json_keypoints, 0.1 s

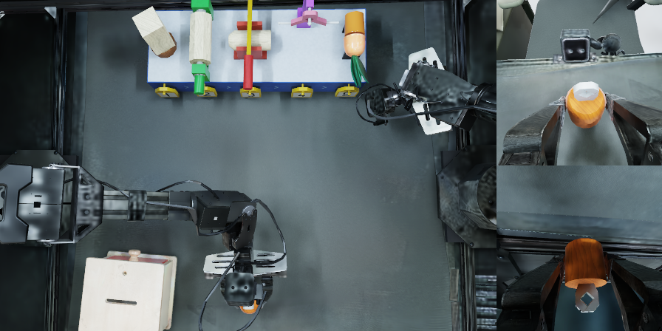R 193 -371 58, 8 -49 -87, 99 16 0, 38. L -206 10 58, -87 -3 -50, -2 100 -1, 38. Camera -5 -37 868, 8 6 -99, 0 -100 -6
{"right": {"points": [183.5, -312.5, 162.4, 164.5, -375.7, 58.1, 221.4, -366.5, 58.1]}, "left": {"points": [-102.0, 12.6, 117.5, -206.6, 38.3, 57.2, -205.2, -19.3, 57.8]}}

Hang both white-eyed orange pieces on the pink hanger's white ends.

{"right": {"points": [181.0, -315.0, 163.3, 167.3, -377.5, 59.1, 213.4, -370.0, 59.0]}, "left": {"points": [-102.1, 12.5, 117.5, -206.5, 32.2, 57.2, -205.4, -13.8, 57.7]}}
